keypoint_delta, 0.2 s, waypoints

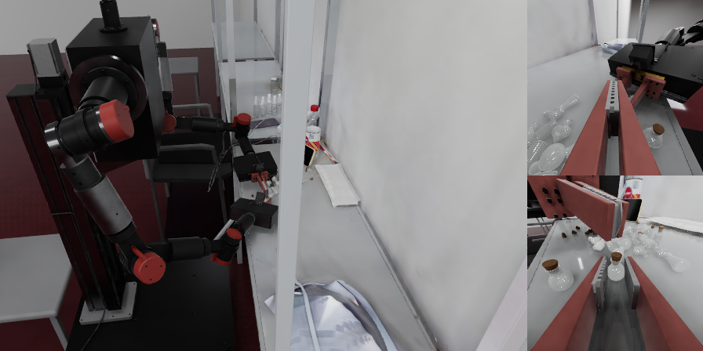R 13 828 1077, 32 27 91, 94 0 -34, 16. L 9 788 1089, 32 22 -92, -95 0 -33, 0. Camera 844, 0 56 83, 100 0 0

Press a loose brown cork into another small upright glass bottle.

R500501500484499506517498494 L500493503484499495513499504
